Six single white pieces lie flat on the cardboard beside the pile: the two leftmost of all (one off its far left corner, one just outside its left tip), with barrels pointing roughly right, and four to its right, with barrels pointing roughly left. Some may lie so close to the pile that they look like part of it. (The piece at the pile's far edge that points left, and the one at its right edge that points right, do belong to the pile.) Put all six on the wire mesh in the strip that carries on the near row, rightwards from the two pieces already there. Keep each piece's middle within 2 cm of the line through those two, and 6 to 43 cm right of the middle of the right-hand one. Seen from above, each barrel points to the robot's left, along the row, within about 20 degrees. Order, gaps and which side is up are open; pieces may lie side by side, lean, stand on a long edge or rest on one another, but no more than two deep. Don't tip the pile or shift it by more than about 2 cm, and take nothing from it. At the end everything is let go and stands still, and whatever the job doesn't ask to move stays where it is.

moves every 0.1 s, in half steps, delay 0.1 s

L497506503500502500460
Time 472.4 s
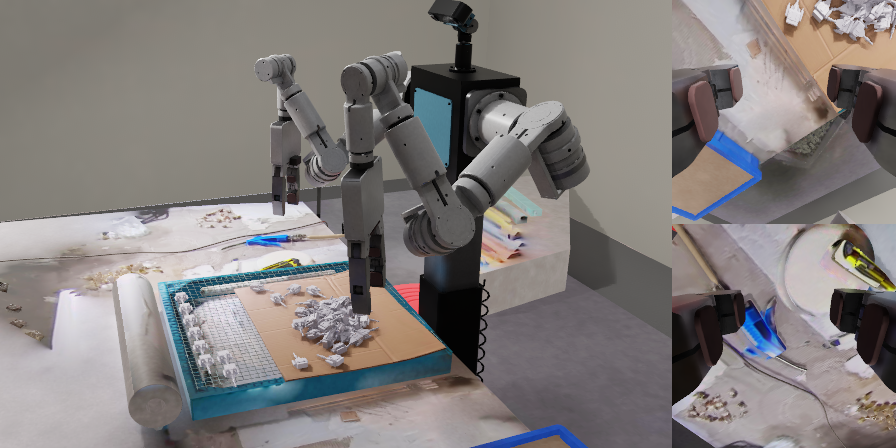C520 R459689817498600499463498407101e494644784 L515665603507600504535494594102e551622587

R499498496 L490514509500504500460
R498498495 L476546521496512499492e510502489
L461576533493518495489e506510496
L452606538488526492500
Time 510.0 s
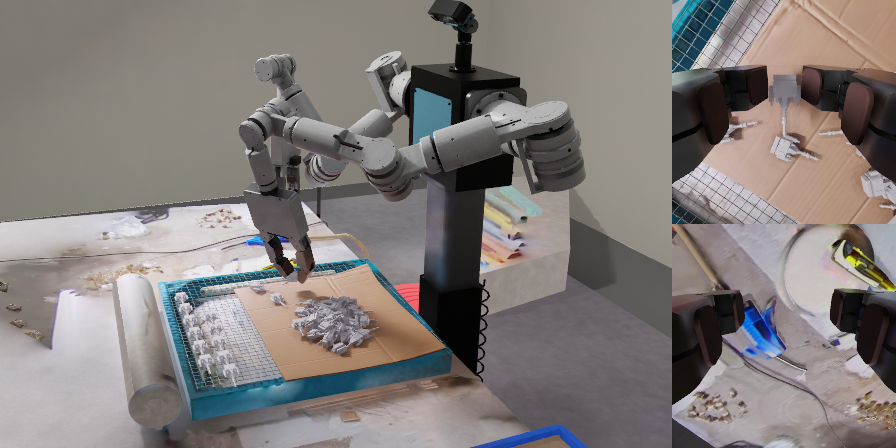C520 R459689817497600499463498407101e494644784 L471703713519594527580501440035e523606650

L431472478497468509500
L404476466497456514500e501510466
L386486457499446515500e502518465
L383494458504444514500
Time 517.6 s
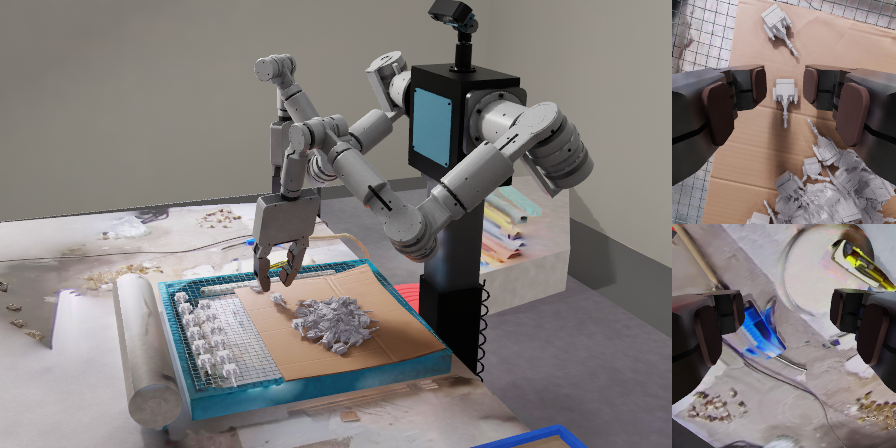C520 R459689817497600499463498407101e494644784 L458702698482594528587502550052e535636623

L503536499
L503540499500498500500
L503540499e516534510
L503528499e512528513
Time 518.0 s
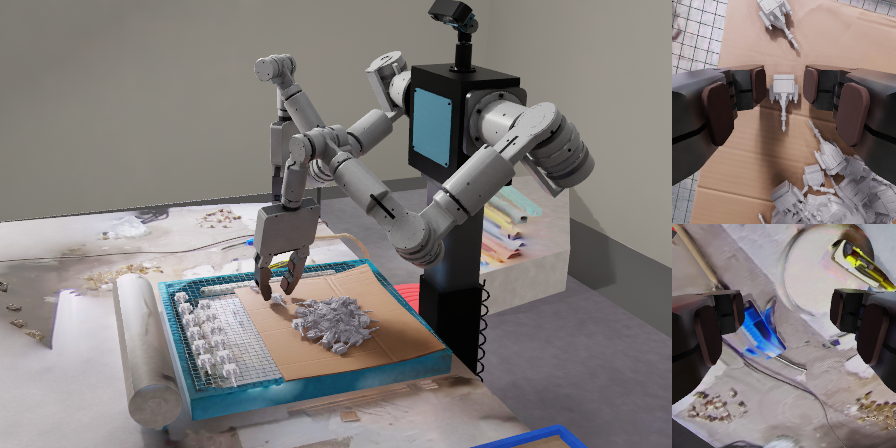C520 R459689817497600499463498407101e494644784 L458709698482594529586501551052e537640622

L503514503
L501506503500500500483
L502504501500500500483
L500500500500500500507
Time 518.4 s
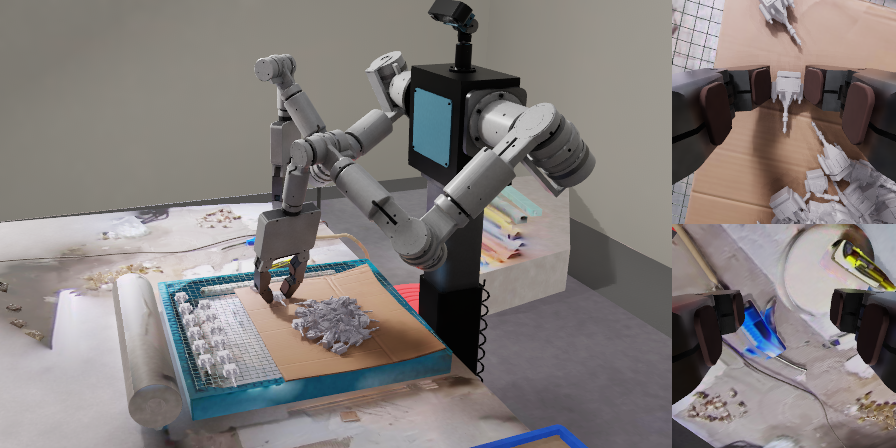C520 R459689817497600499463498407101e494644784 L458711698481594529586501551036e539643623

L500500500
L499504502500500500506
hold
hold
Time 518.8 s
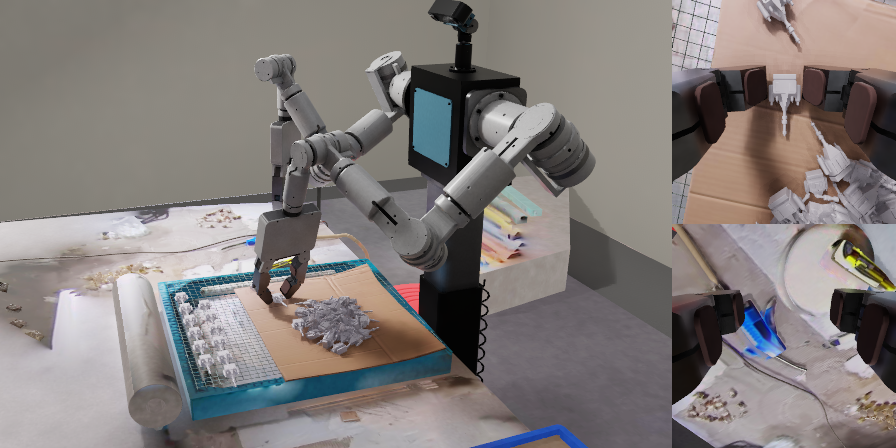C520 R459689817497600499463498407101e494644784 L458711698481594529586501551032e539643624

hold
L500494500
L499486502
L496468505
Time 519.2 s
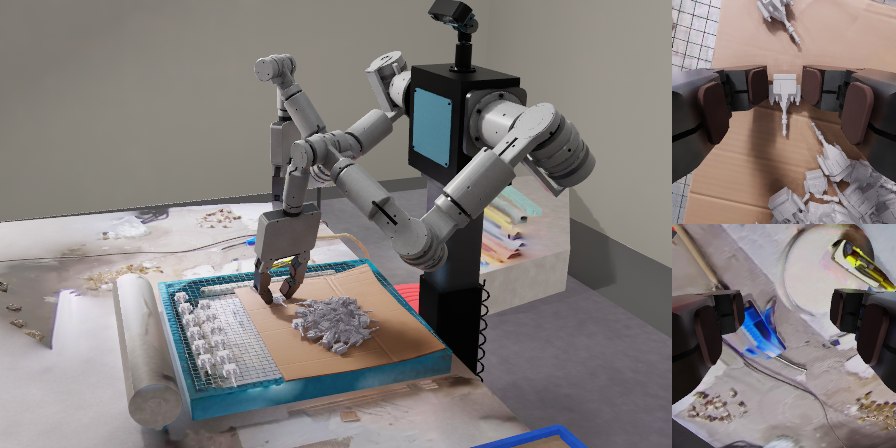C520 R459689817497600499463498407101e494644784 L458711698481594529586501551035e538642624

L496454505
L494464504
L497476503
L499490502
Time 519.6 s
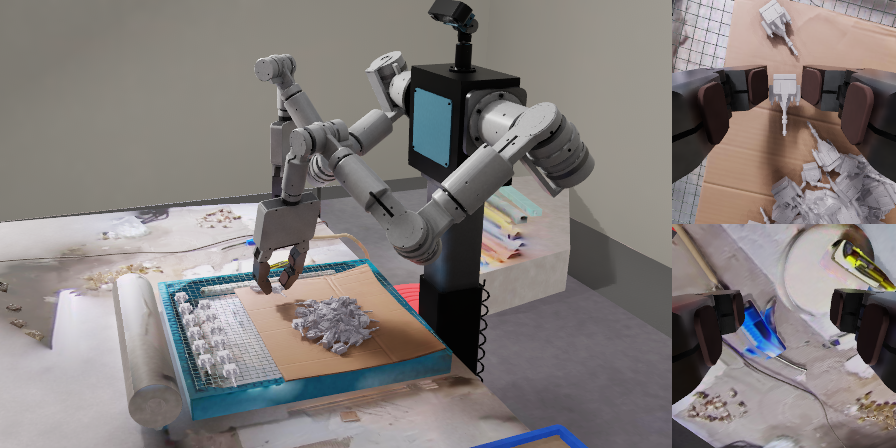C520 R459689817497600499463498407101e494644784 L458704699481594529586502551035e536639624

hold
hold
hold
L493494502
L486490504499502502500
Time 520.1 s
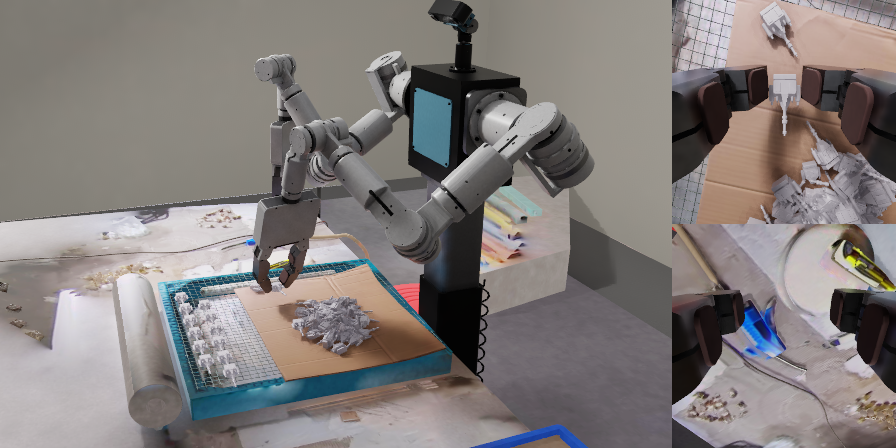C520 R459689817497600499463498407101e494644784 L457703699482594528586501551035e535637625

L452482509499506508500
L424474516497510514500
L397478521496514518500
L381486525497516520500
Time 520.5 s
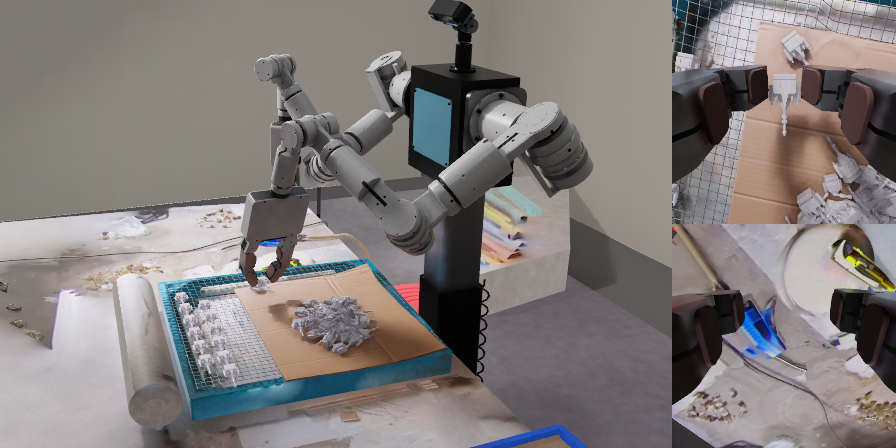C520 R459689817497600499463498407101e494644784 L443699702475592529589510544035e531631630

L372500525495514520500
L375512523493514519500
L392520523495512520500
L409530518497510516500
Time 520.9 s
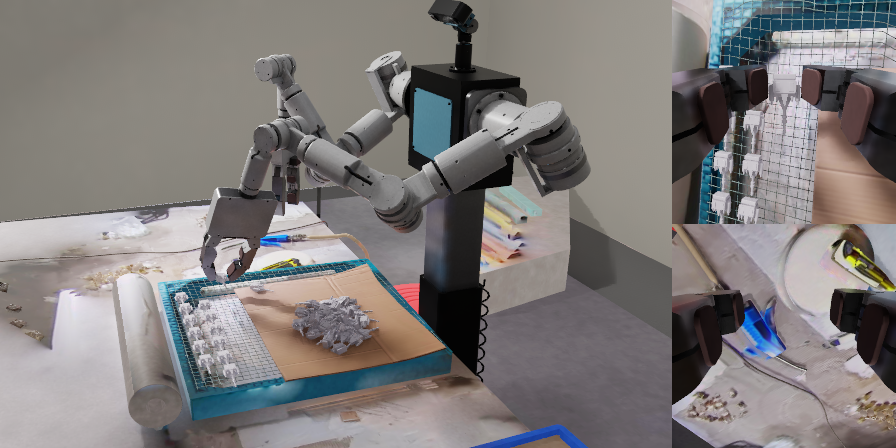C520 R459689817497600499463498407101e494644784 L419700707466589529591524535035e527623639

L447528513497506508500
L477522505497502503500
L490520499
L498518495
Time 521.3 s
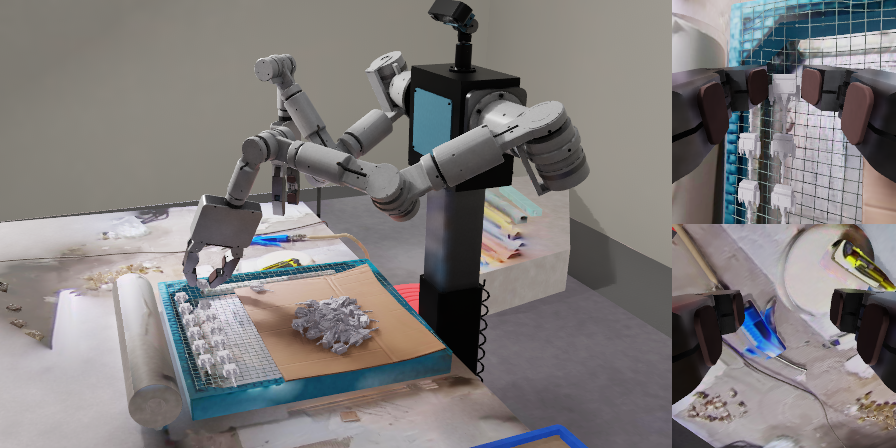C520 R459689817497600499463498407101e494644784 L408706708461588528590530531035e525620646

L500518494
L501516492
L500512494
L499506497
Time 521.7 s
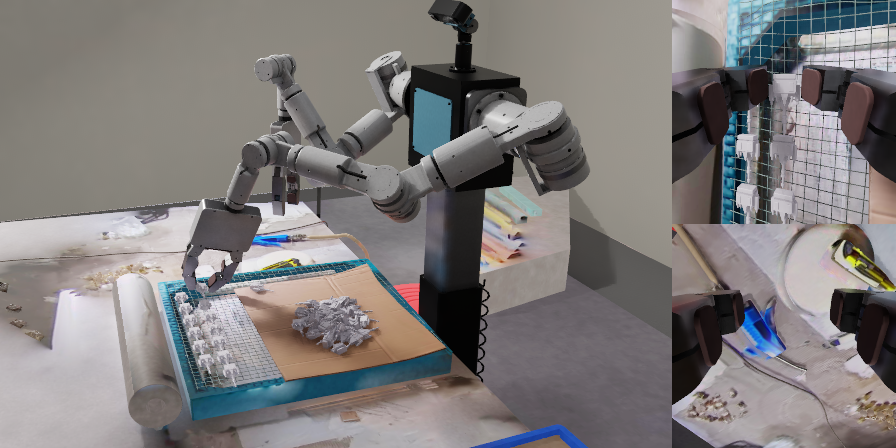C520 R459689817497600499463498407101e494644784 L408708708461588529590530531035e526621646

L500504500500500500517
L500504500500500500517
L500502500500500500505
hold
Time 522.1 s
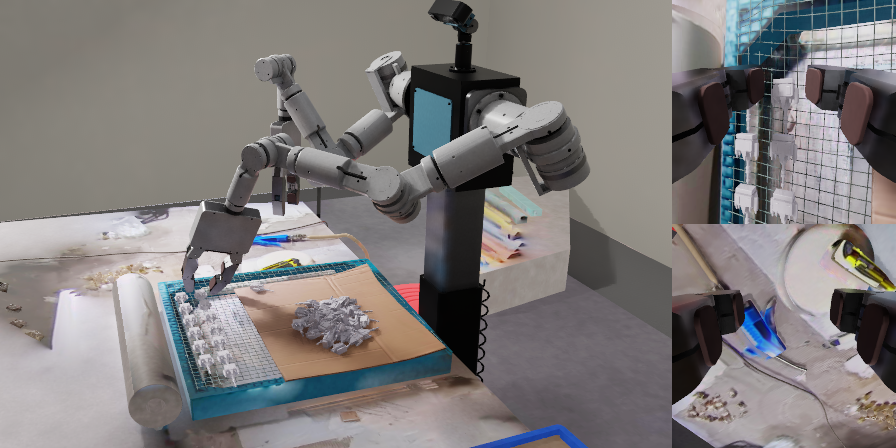C520 R459689817497600499463498407101e494644784 L408709708461588529590530531050e526621646

hold
hold
hold
hold
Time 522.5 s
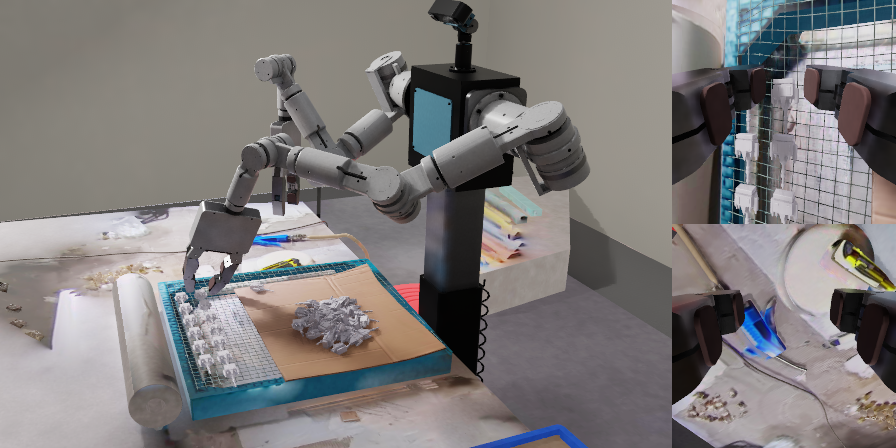C520 R459689817497600499463498407101e494644784 L408709708461588529590530531049e526621646

hold
hold
hold
hold
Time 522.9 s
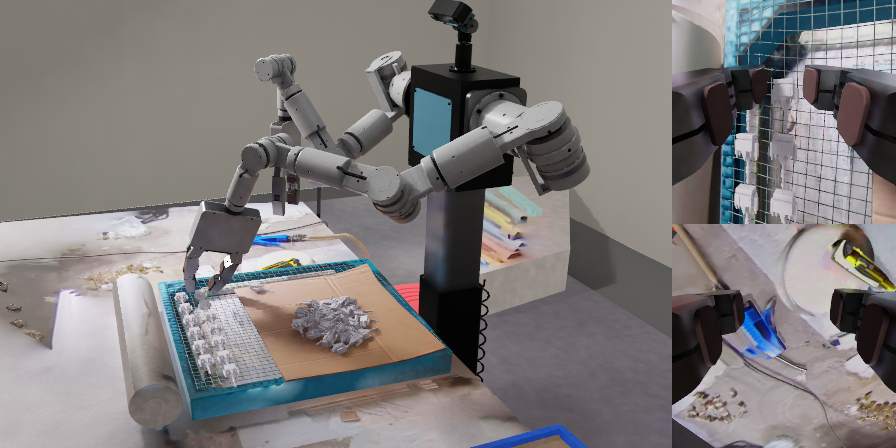C520 R459689817497600499463498407101e494644784 L408709708461588529590530531049e526621646

hold
hold
hold
hold
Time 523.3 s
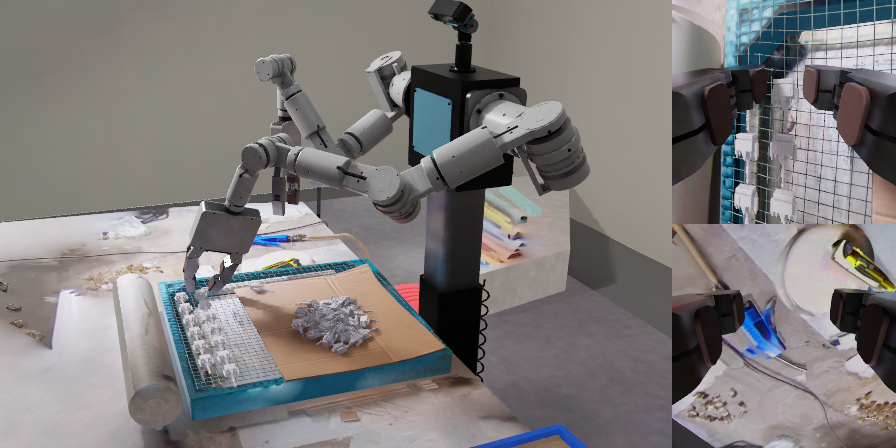C520 R459689817497600499463498407101e494644784 L408709708461588529590530531050e526621646

hold
hold
hold
hold
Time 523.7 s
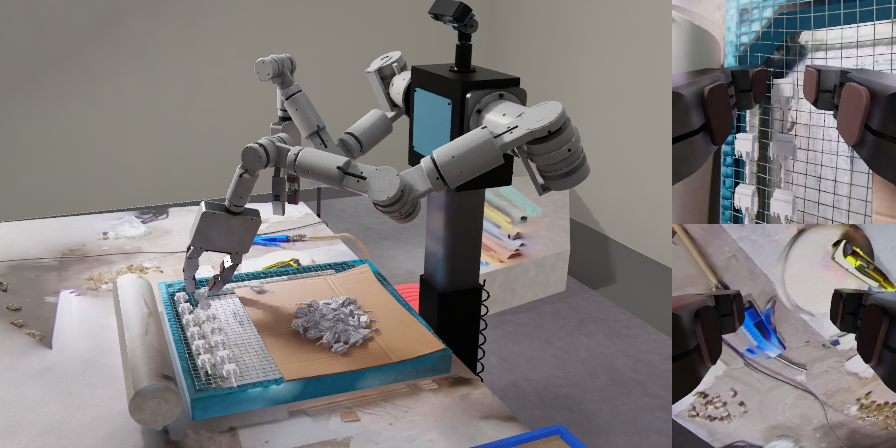C520 R459689817497600499463498407101e494644784 L408709708461588529590530531050e526621646

hold
L500496500
L500490500
L500470500
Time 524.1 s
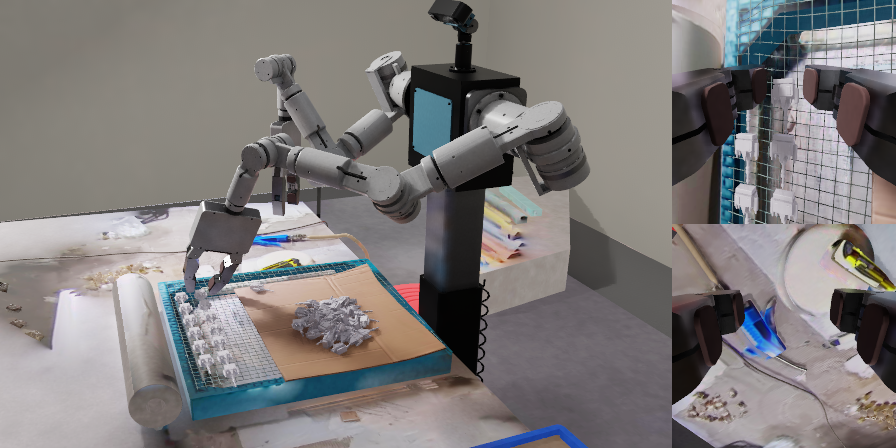C520 R459689817497600499463498407101e494644784 L408709707461588528590530531049e525620645

L500452500
L509448503503494499500
L520448505505488498500
L550470509510468491500
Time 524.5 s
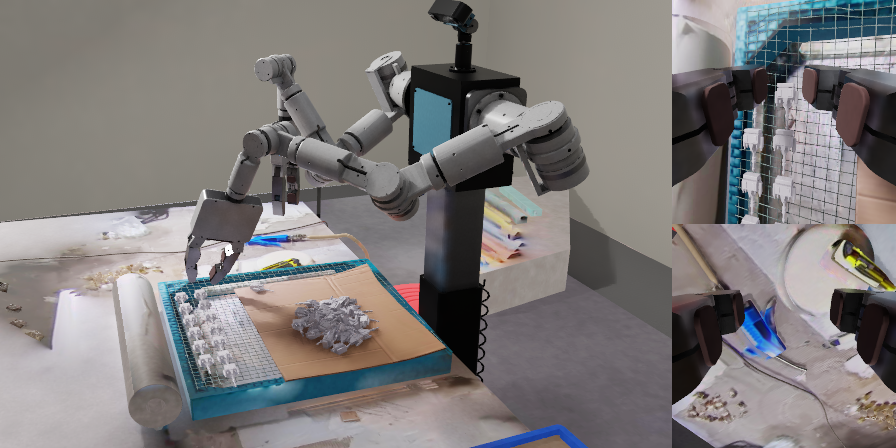C520 R459689817497600499463498407101e494644784 L410700708461588528590529534050e526620644

L579486516514448484500
L605506527517436483500
L616514531519428483500
L606524529518440485500
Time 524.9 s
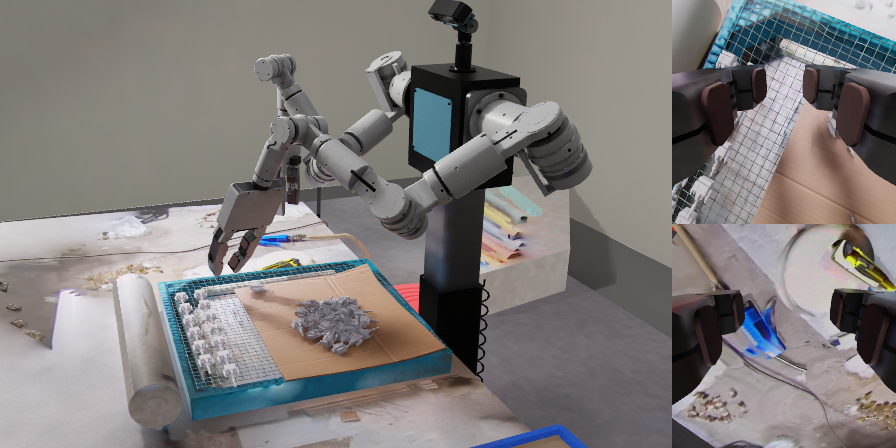C520 R459689817497600499463498407101e494644784 L427697711460589521568513572050e529631641

L586524526515450488500e528560516
L553518517509468493500e518534509
L524510511504488499500
L508502503
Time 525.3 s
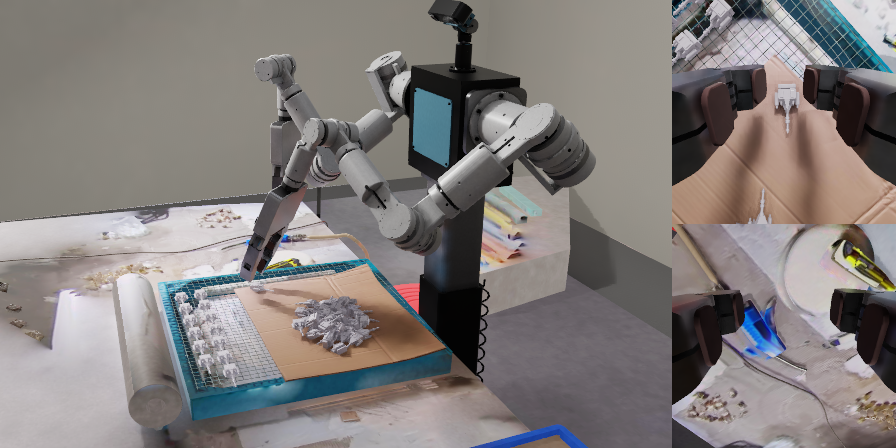C520 R459689817497600499463498407101e494644784 L442701715461590517543502590050e534642644

L504502501
L500500500500500500505
hold
hold
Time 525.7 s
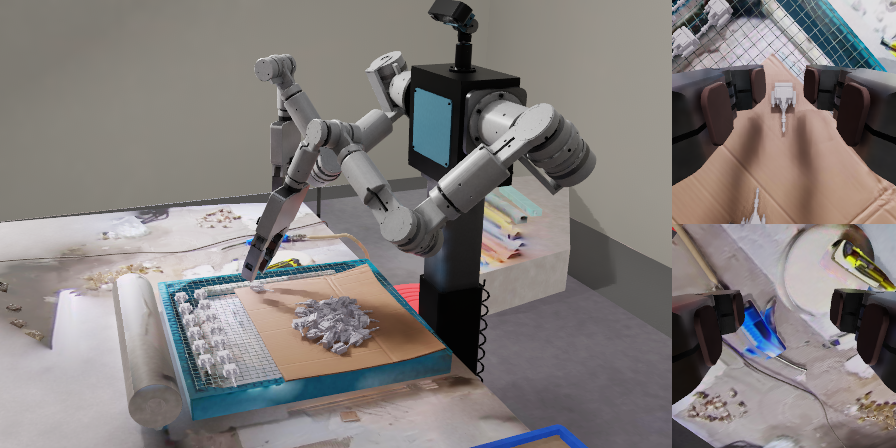C520 R459689817497600499463498407101e494644784 L443701715460590517542501591052e535643644

hold
hold
hold
hold
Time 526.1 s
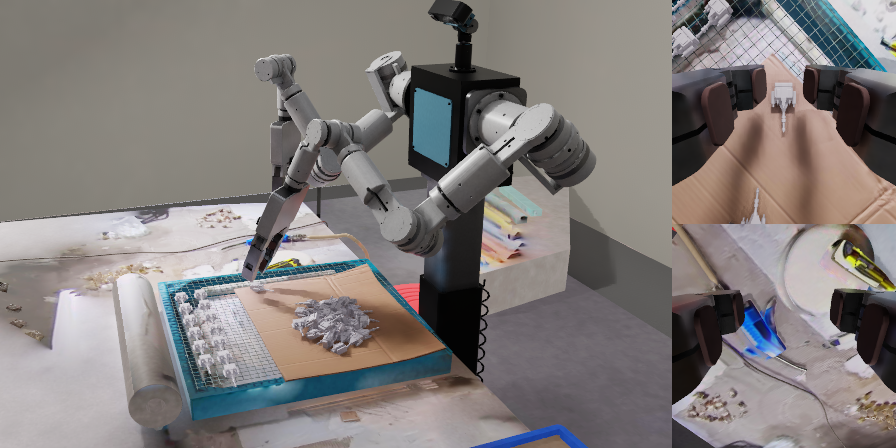C520 R459689817497600499463498407101e494644784 L443701715460590517542501591052e535643644

hold
hold
hold
hold
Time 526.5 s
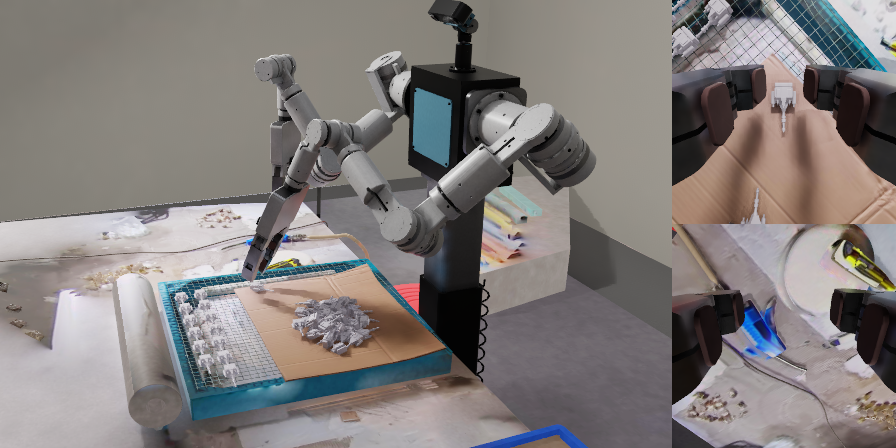C520 R459689817497600499463498407101e494644784 L443701715460590517542501591052e535643644

hold
hold
hold
hold
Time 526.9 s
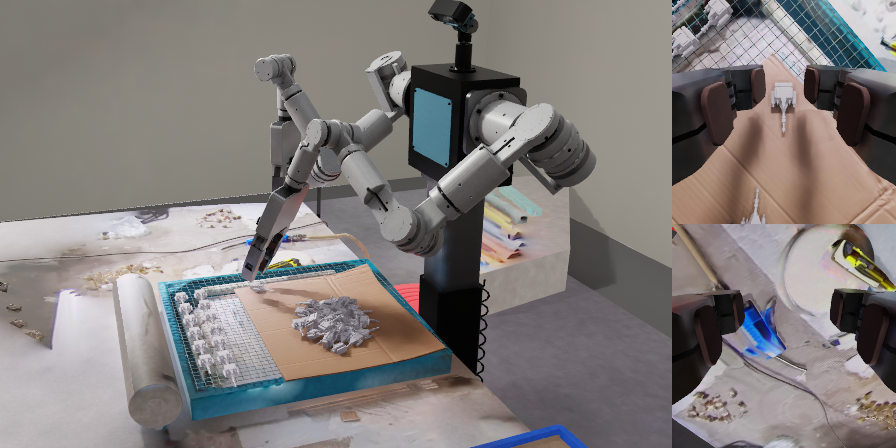C520 R459689817497600499463498407101e494644784 L443701715460590517542501591052e535643644

hold
hold
L503504499
L501508498
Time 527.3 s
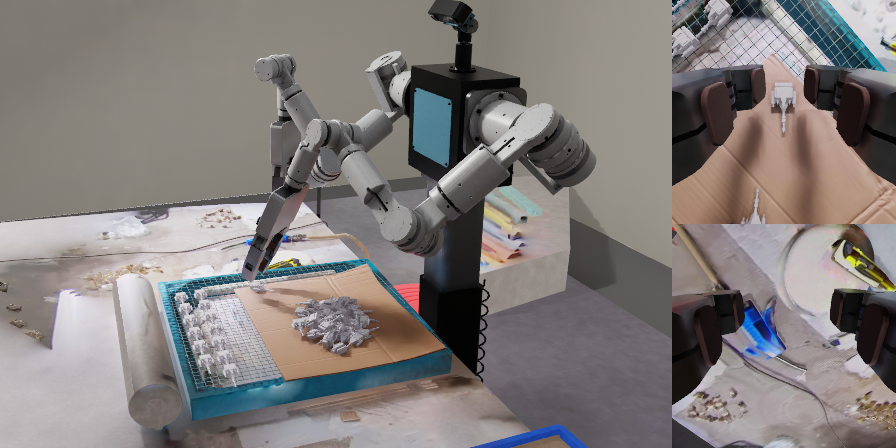C520 R459689817497600499463498407101e494644784 L443702715460590517542501591051e535644644

L501522498499500497500
L503536499
L503540499
L503538499
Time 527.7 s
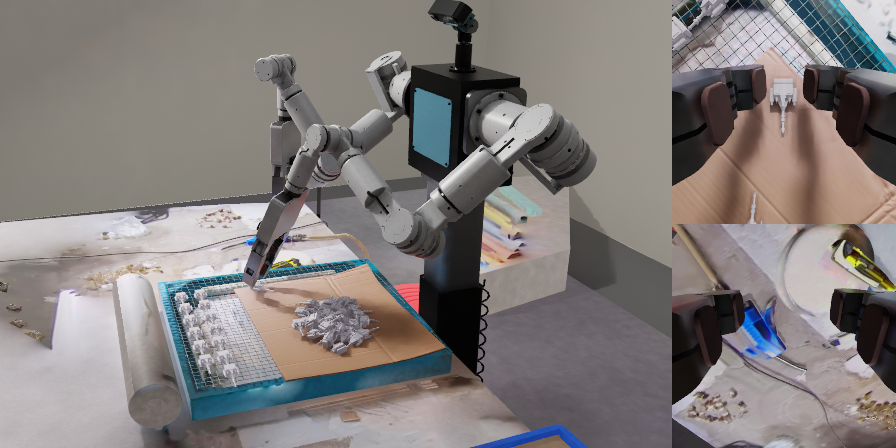C520 R459689817497600499463498407101e494644784 L443706715461591517542501591051e536645644

L503526499
L502514501
L500508500500500500483
L500504500500500500484e505508510
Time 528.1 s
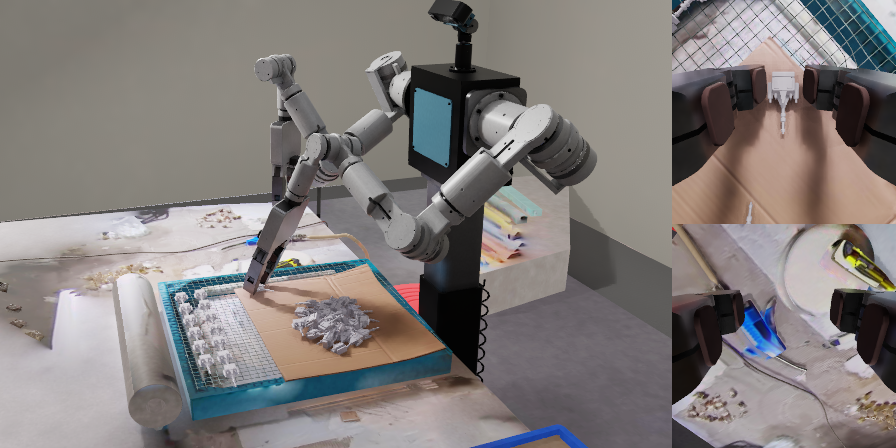C520 R459689817497600499463498407101e494644784 L443711715461591517542501591045e537648644

Le504508512
hold
hold
hold
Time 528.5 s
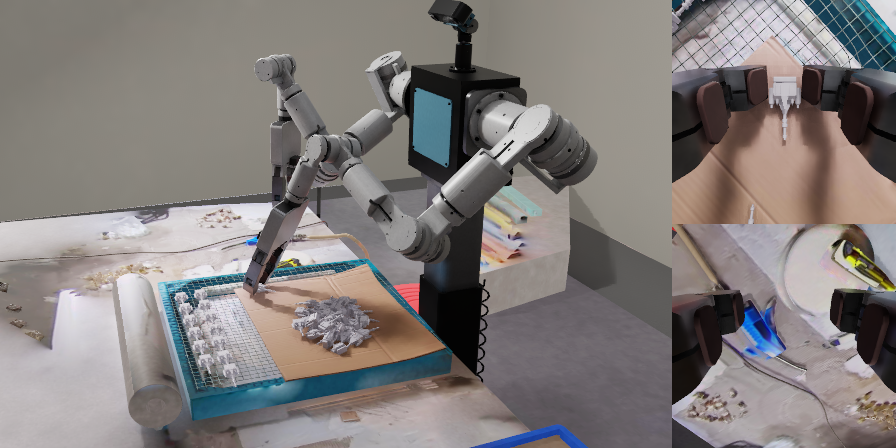C520 R459689817497600499463498407101e494644784 L443712714461591516542502591035e538649645

L501502498500500500505
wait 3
L499492502
L497486501
L496470501
